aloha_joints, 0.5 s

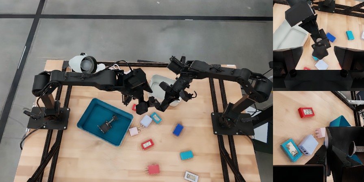R joints -29 91 61 -44 -54 -128, 40 -118 174, -61 55 -57, 0 73 69, 4. L joints 7 103 90 -31 5 175, 38 -46 239, -1 -71 -70, -99 -10 11, 69. Camera -302 10 1039, 42 2 -91, 3 -100 0
[0.125, 1.801, 1.569, -0.543, 0.092, 3.062, 0.87, -0.508, 1.597, 1.061, -0.770, -0.935, -2.231, 0.05]

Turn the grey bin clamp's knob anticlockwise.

[0.125, 1.802, 1.572, -0.545, 0.092, 3.096, 0.28, -0.508, 1.595, 1.063, -0.771, -0.934, -2.222, 0.00]
